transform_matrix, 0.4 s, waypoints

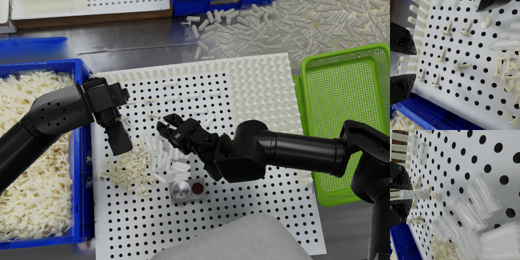R 438 91 61, 52 51 -69, -63 77 10, 13. L 504 217 116, 33 8 -94, -26 97 -1, 29. Camera 188 20 998, 22 -2 -97, -9 -100 0
right matrix: -0.581 -0.629 0.516 0.438 -0.382 0.771 0.510 0.091 -0.719 0.099 -0.688 0.061; gripper: 0.013
left matrix: -0.907 -0.256 0.334 0.504 -0.243 0.967 0.084 0.217 -0.344 -0.005 -0.939 0.116; gripper: 0.029

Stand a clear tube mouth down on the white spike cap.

right matrix: -0.449 -0.719 0.530 0.436 -0.473 0.695 0.542 0.099 -0.758 -0.007 -0.652 0.060; gripper: 0.000
left matrix: -0.907 -0.257 0.334 0.504 -0.243 0.966 0.084 0.217 -0.344 -0.005 -0.939 0.116; gripper: 0.030
